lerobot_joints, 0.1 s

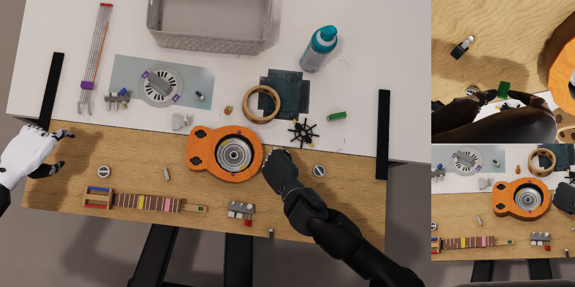R joints -50 -49 54 -13 -59 -13 44, 451 -191 57, 20 -33 -92, 50 85 -20, 14, tips -16 97 166, -15 138 176, -33 104 137, -39 104 115, -53 104 115. L joints -17 61 -1 -20 19 7 -38, 406 333 175, 5 -52 -85, 91 -33 26, 60, tips 41 96 150, 42 176 145, 50 116 106, 63 116 91, 86 113 82. Camera 297 -33 1038, 20 3 -98, 14 -99 0
{"right_j1.pos": -50.3, "right_j2.pos": -48.7, "right_j3.pos": 53.8, "right_j4.pos": -12.6, "right_j5.pos": -58.9, "right_j6.pos": -13.4, "right_j7.pos": 44.1, "right_grip.pos": 21, "right_thumb_x.pos": -16.3, "right_thumb_y.pos": 97.1, "right_thumb_z.pos": 166.5, "right_index_x.pos": -15.3, "right_index_y.pos": 138.1, "right_index_z.pos": 176.1, "right_middle_x.pos": -33.4, "right_middle_y.pos": 104.2, "right_middle_z.pos": 136.6, "right_ring_x.pos": -38.9, "right_ring_y.pos": 104.4, "right_ring_z.pos": 115.3, "right_little_x.pos": -53.4, "right_little_y.pos": 104.1, "right_little_z.pos": 114.8, "left_j1.pos": -16.9, "left_j2.pos": 60.6, "left_j3.pos": -0.7, "left_j4.pos": -20.4, "left_j5.pos": 19.2, "left_j6.pos": 6.9, "left_j7.pos": -37.5, "left_grip.pos": 100, "left_thumb_x.pos": 41.3, "left_thumb_y.pos": 96.2, "left_thumb_z.pos": 150.5, "left_index_x.pos": 42.2, "left_index_y.pos": 176.2, "left_index_z.pos": 145.2, "left_middle_x.pos": 50.0, "left_middle_y.pos": 116.5, "left_middle_z.pos": 106.4, "left_ring_x.pos": 62.6, "left_ring_y.pos": 115.8, "left_ring_z.pos": 91.1, "left_little_x.pos": 85.5, "left_little_y.pos": 113.3, "left_little_z.pos": 82.0}

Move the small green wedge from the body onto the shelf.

{"right_j1.pos": -50.3, "right_j2.pos": -49.0, "right_j3.pos": 58.3, "right_j4.pos": -13.6, "right_j5.pos": -67.0, "right_j6.pos": -13.8, "right_j7.pos": 42.9, "right_grip.pos": 0, "right_thumb_x.pos": -16.3, "right_thumb_y.pos": 97.0, "right_thumb_z.pos": 166.5, "right_index_x.pos": -15.3, "right_index_y.pos": 138.2, "right_index_z.pos": 176.1, "right_middle_x.pos": -33.4, "right_middle_y.pos": 104.2, "right_middle_z.pos": 136.6, "right_ring_x.pos": -38.9, "right_ring_y.pos": 104.4, "right_ring_z.pos": 115.3, "right_little_x.pos": -53.4, "right_little_y.pos": 104.1, "right_little_z.pos": 114.8, "left_j1.pos": -16.9, "left_j2.pos": 60.6, "left_j3.pos": -0.7, "left_j4.pos": -20.4, "left_j5.pos": 19.2, "left_j6.pos": 6.9, "left_j7.pos": -37.5, "left_grip.pos": 100, "left_thumb_x.pos": 41.3, "left_thumb_y.pos": 96.2, "left_thumb_z.pos": 150.5, "left_index_x.pos": 42.2, "left_index_y.pos": 176.2, "left_index_z.pos": 145.2, "left_middle_x.pos": 50.0, "left_middle_y.pos": 116.5, "left_middle_z.pos": 106.4, "left_ring_x.pos": 62.6, "left_ring_y.pos": 115.8, "left_ring_z.pos": 91.1, "left_little_x.pos": 85.5, "left_little_y.pos": 113.3, "left_little_z.pos": 82.0}
